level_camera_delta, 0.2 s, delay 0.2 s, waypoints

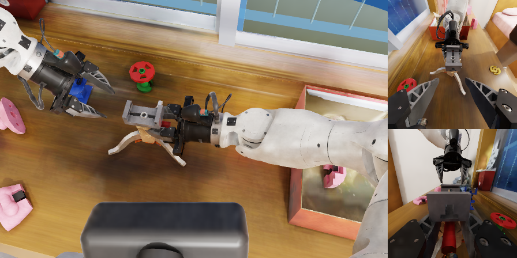R -113 727 423, -98 10 18, 18 -5 98, 30. L -205 666 441, 70 70 -14, -19 0 -98, 60. Camera 854, -1 87 49, 100 1 0

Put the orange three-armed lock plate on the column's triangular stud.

R496506501494501503470 L500500500500499500501
